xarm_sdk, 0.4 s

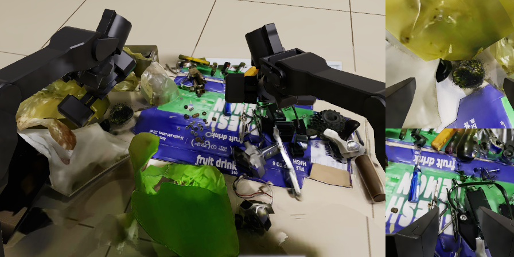R 483 -156 145, 67 -5 -74, -6 -100 1, 35. L 468 225 153, 48 26 -84, 78 -56 27, 78. Camera -140 -9 699, 68 2 -73, 1 -100 -2
right.set_servo_cartesian([482.6, -156.3, 144.7, 179.5, -42.4, -3.3])
right.set_gripper_position(344)
left.set_servo_cartesian([468.4, 224.6, 152.9, 162.0, -28.5, 63.0])
left.set_gripper_position(770)

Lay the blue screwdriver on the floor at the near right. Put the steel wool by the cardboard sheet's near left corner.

right.set_servo_cartesian([535.8, -95.9, 81.8, 179.9, -40.0, -5.4])
right.set_gripper_position(321)
left.set_servo_cartesian([510.4, 192.5, 101.0, 163.0, -21.4, 79.0])
left.set_gripper_position(768)
